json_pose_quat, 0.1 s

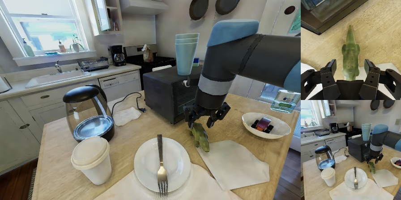R 519 90 76, 15 -11 -98, -63 -77 -1, 56. Camera 379 412 351, 70 -54 -47, -63 -77 -7
{"arm": {"position": [0.519, 0.090, 0.076], "rotation": [0.029, 0.938, -0.334, 0.090], "gripper": 0.056}}

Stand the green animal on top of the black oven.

{"arm": {"position": [0.521, 0.089, 0.050], "rotation": [0.032, 0.939, -0.332, 0.090]}}
